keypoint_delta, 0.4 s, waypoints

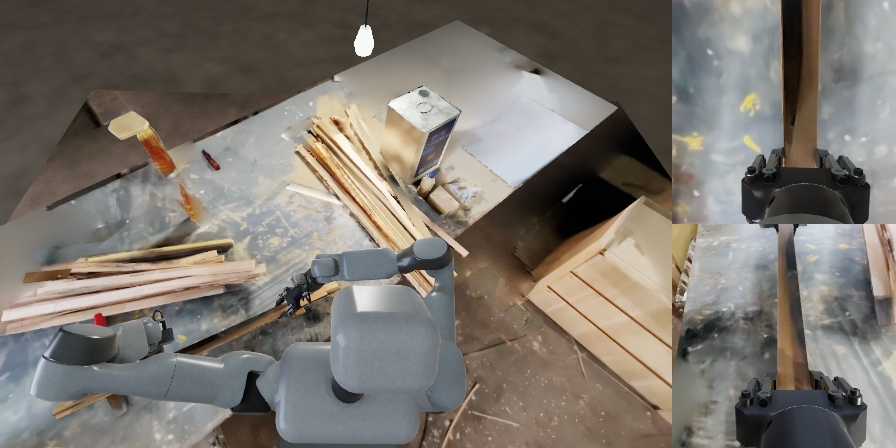R -198 1234 378, -59 76 -28, -43 -1 90, 43. L -576 1232 197, -15 99 -6, 43 1 -90, 43. Camera 1273, 2 85 53, 100 -2 0

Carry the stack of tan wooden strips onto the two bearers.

R499508498480498536517499459 L499509495481499537518500459
